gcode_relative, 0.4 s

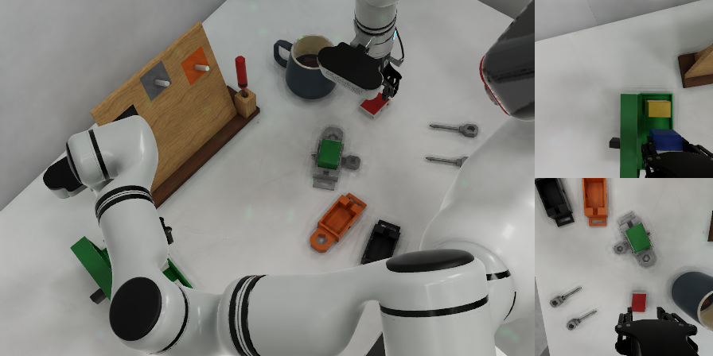R 336 -217 76, 3 -21 -98, 100 5 1, 45. L 389 254 79, -2 1 -100, -16 -99 -1, 48. Camera -31 463 1079, 33 -37 -87, -75 -66 0

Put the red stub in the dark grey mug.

T1 G91 G1 X-1.1 Y0.6 Z-14.6 A-1.3 B0.7 C-1.4 S45.8
T2 G91 G1 X0.0 Y0.0 Z0.0 A0.0 B0.0 C0.0 S35.6
